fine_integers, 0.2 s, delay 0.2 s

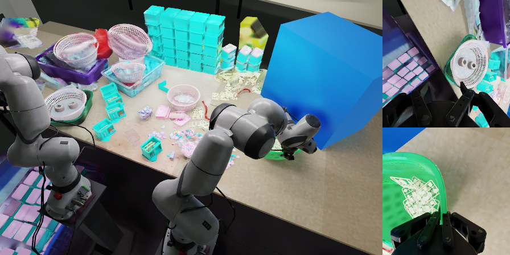R 587 -628 74, 16 8 -98, -87 -46 -18, 5. L 237 835 187, 36 -21 -91, 80 -42 42, 88. Camera -258 -435 1117, 60 25 -76, 38 -92 0
58687,-62798,7384,-25541,15421,-1412,547,23685,83537,18700,23575,14170,2946,8815

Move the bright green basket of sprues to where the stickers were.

59425,-62618,7083,-25234,15284,-1763,0,23675,83520,18710,23595,14169,2922,8838
